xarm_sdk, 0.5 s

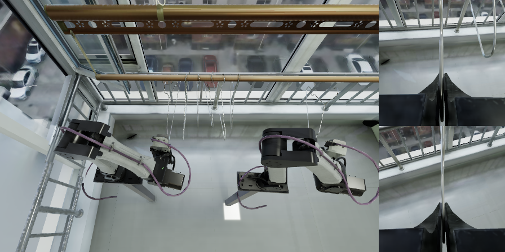R 121 -494 97, 93 -21 -31, -23 -97 0, 2. L 120 100 75, 95 -11 -30, -9 -99 9, 2. Camera -184 -8 857, 46 3 -89, 6 -100 0
right.set_servo_cartesian([121.0, -493.7, 97.1, -179.2, -71.8, -13.8])
right.set_gripper_position(24)
left.set_servo_cartesian([119.7, 100.4, 74.9, 163.4, -72.0, 10.8])
left.set_gripper_position(20)

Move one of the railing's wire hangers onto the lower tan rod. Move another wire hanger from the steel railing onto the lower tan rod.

right.set_servo_cartesian([129.6, -476.8, 109.4, -164.3, -75.9, -27.2])
right.set_gripper_position(0)
left.set_servo_cartesian([122.8, 128.4, 77.6, 194.1, -73.1, -18.8])
left.set_gripper_position(0)
